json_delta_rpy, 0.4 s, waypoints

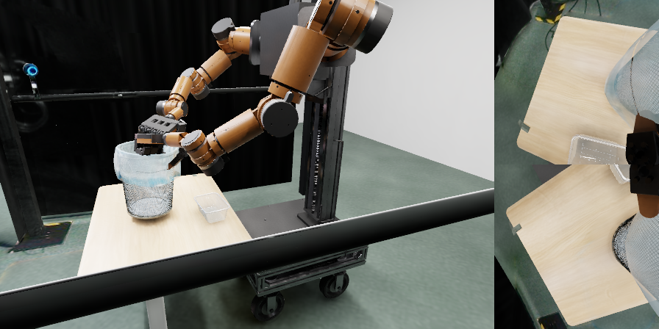R 603 -83 241, -4 -2 -100, -95 -31 5, 1, tips -86 -80 141, -87 -95 123, -63 -106 110, -38 -89 36, -19 -109 35. L 623 57 242, -4 4 -100, 84 -54 -5, 0, tips -85 80 141, -87 93 121, -63 104 105, -38 89 36, -18 109 35. Base. Camera 727 1203 659, -35 -87 -34, -93 37 0

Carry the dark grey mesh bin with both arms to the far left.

{"right": {"position": {"x": -0.8, "y": -0.2, "z": -0.8}, "rotation": {"roll": -0.2, "pitch": 0.0, "yaw": -0.6}, "grip": 0.00, "thumb": {"thumb_x": -0.6, "thumb_y": -0.5, "thumb_z": -0.5}, "index": {"index_x": -0.4, "index_y": -1.0, "index_z": 1.2}, "middle": {"middle_x": -0.1, "middle_y": -0.9, "middle_z": 1.8}, "ring": {"ring_x": 0.1, "ring_y": 0.2, "ring_z": 0.0}, "little": {"little_x": -0.4, "little_y": -0.2, "little_z": -0.7}}, "left": {"position": {"x": -0.2, "y": -0.1, "z": -0.1}, "rotation": {"roll": 0.0, "pitch": 0.2, "yaw": 0.5}, "thumb": {"thumb_x": -0.5, "thumb_y": 0.3, "thumb_z": -0.3}, "middle": {"middle_x": 0.0, "middle_y": 0.5, "middle_z": 1.0}, "ring": {"ring_x": 0.1, "ring_y": 0.2, "ring_z": 0.9}, "little": {"little_x": -0.3, "little_y": 0.4, "little_z": -0.1}}, "base": {"forward": 1.7, "left": 20.5, "turn_left": 2.0}}
